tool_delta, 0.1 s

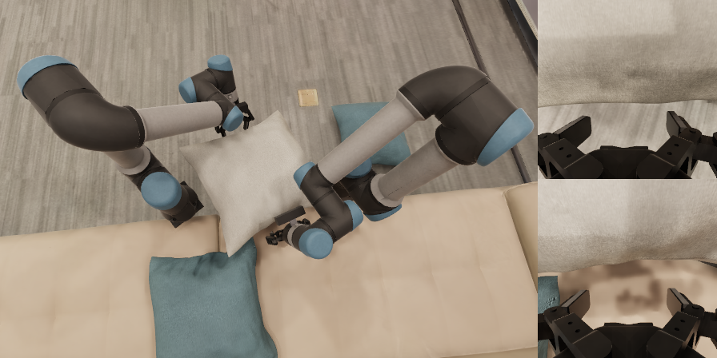R 52 995 130, -25 93 26, 90 12 43, 85. L -131 1020 510, 11 89 -45, -89 -12 -44, 85. Camera 1534, 0 95 30, 100 0 0

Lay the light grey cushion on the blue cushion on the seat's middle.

R485501492503505500501 L527508497497497498501
